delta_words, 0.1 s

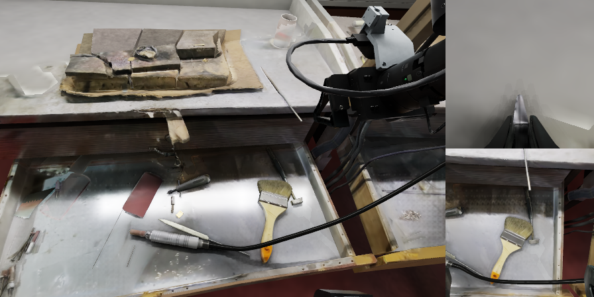R 225 254 269, -10 89 45, 98 0 21, 98. L -506 375 427, -33 75 57, 87 1 50, 13. Camera 622, 8 81 58, 99 -10 0

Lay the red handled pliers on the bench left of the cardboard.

R right 0 L left 2 down 11 away 9 cw 1 close 13
